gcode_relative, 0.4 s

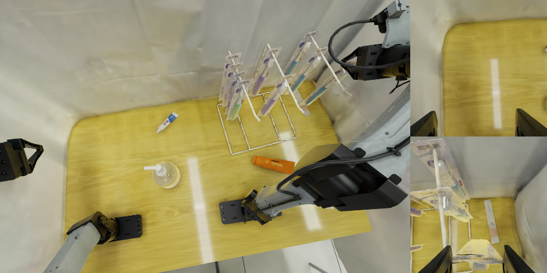R 311 -485 328, 64 2 -77, 1 -100 -1, 41. L 192 278 327, 50 3 -86, 2 -100 -2, 61. Camera 39 -88 723, 32 -4 -95, -14 -99 -1

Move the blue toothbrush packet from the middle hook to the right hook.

T1 G91 G1 X0.8 Y0.5 Z0.1 A0.0 B-0.2 C0.1 S37.3
T2 G91 G1 X0.0 Y0.0 Z0.0 A0.0 B0.0 C0.0 S61.6
